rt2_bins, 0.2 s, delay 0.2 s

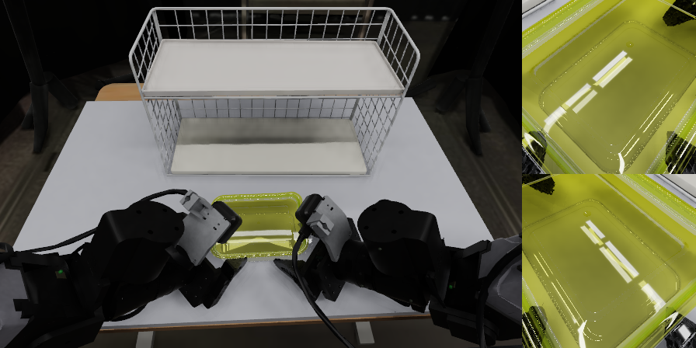R 190 -41 18, 51 67 -54, 80 -60 0, 75. L 187 69 28, 53 -58 -62, -74 -67 -1, 75. Camera -18 31 464, 62 -5 -78, -5 -100 2

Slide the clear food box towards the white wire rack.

0 131 126 128 129 127 127 50 133 124 130 123 123 124 49
